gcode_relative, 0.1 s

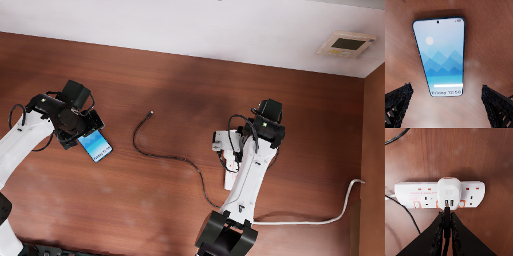R 407 -353 113, 1 10 -100, 100 3 1, 7. L 398 141 68, -2 -3 -100, 68 -74 1, 86. Camera 235 -231 963, 25 4 -97, 14 -99 0

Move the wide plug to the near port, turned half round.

T1 G91 G1 X0.0 Y0.0 Z0.0 A0.0 B0.0 C0.0 S0.0
T2 G91 G1 X0.3 Y0.7 Z-0.5 A0.0 B0.0 C0.0 S86.3
